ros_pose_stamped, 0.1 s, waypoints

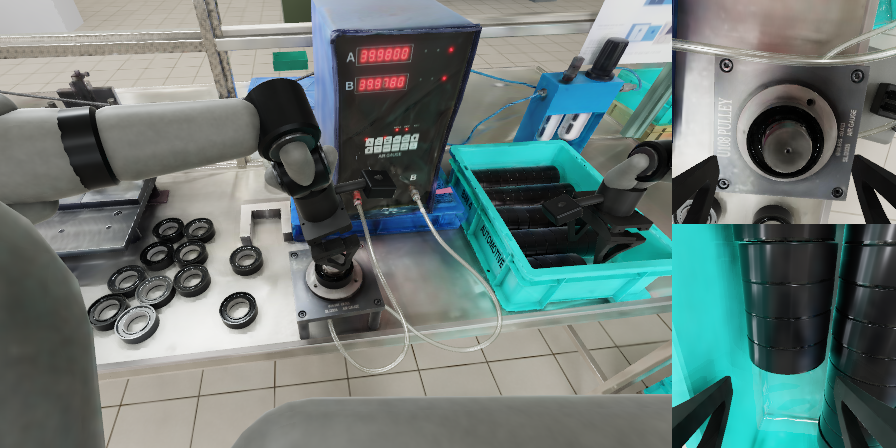R 459 -399 103, -14 -1 -99, 99 8 -14, 64. L 419 61 162, 7 -25 -97, -96 -27 0, 83. Base. Camera 66 62 564, 70 -1 -71, -1 -100 0
right_pose: {position: {x: 0.4586, y: -0.3991, z: 0.1029}, orientation: {x: -0.676, y: -0.734, z: 0.051, w: 0.050}}
right_gripper: {position: 0.0638}
left_pose: {position: {x: 0.4193, y: 0.0612, z: 0.1624}, orientation: {x: 0.789, y: -0.601, z: 0.104, w: 0.076}}
left_gripper: {position: 0.0829}
base: {forward: 0.0000, left: 0.0000, turn_left: 0.000}

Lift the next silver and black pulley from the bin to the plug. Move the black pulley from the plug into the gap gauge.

right_pose: {position: {x: 0.4586, y: -0.4011, z: 0.1009}, orientation: {x: -0.675, y: -0.734, z: 0.052, w: 0.051}}
right_gripper: {position: 0.0650}
left_pose: {position: {x: 0.4193, y: 0.0612, z: 0.1584}, orientation: {x: 0.785, y: -0.605, z: 0.104, w: 0.081}}
left_gripper: {position: 0.0844}
base: {forward: 0.0000, left: 0.0000, turn_left: 0.001}
